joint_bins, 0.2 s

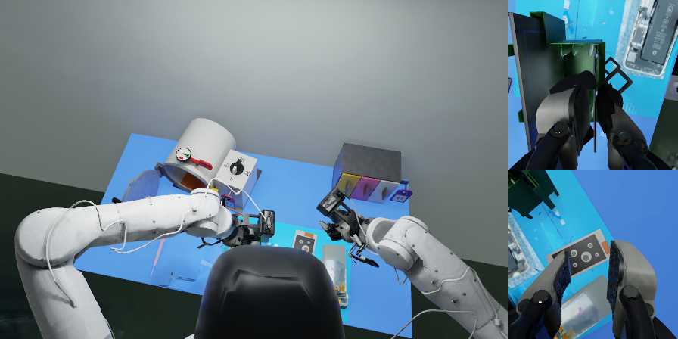R joints -10 -11 19 -124 -3 -5 50, 418 -185 263, 46 54 -71, 77 -64 1, 30. L joints 152 57 -148 -107 0 -20 -36, 368 29 180, 1 -43 -90, -100 -3 0, 2. Camera 64 4 1167, 48 2 -87, 5 -100 1

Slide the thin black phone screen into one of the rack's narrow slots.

128 128 128 128 128 128 128 65 130 128 129 128 130 129 130 0
